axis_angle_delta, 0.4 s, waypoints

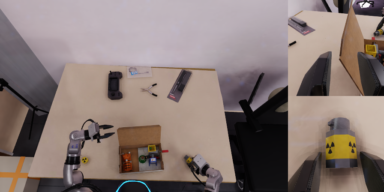R 251 -302 18, 49 51 -71, 72 -70 -1, 43. L 345 138 228, 31 -94 -17, -95 -31 -5, 30. Camera 67 -23 1098, 48 1 -87, 5 -100 2

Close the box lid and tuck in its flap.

right position: -1.1 -1.2 3.0; rotation: -0.67 0.14 0.73 5.8; gripper: 4.3
left position: 0.9 -3.0 -0.5; rotation: -0.48 0.11 0.87 0.2; gripper: 3.0
